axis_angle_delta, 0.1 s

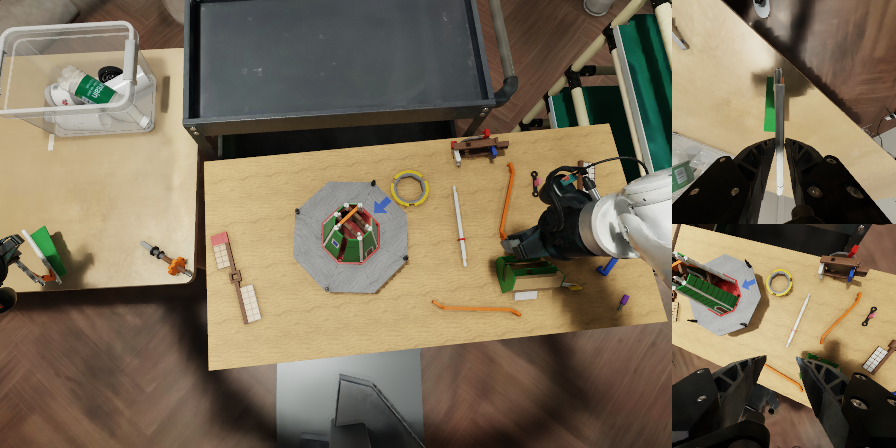R 421 -285 229, 11 23 -97, 37 -91 -17, 36. L 448 632 136, 35 24 -91, -64 77 -3, 9. Camera 308 22 861, 24 -1 -97, -4 -100 0

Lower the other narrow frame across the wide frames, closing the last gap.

right position: -0.3 2.9 1.4; rotation: 0.08 -0.07 0.99 7.1; gripper: 3.5
left position: -0.4 -3.2 0.6; rotation: -0.81 -0.25 0.53 5.6; gripper: 0.0
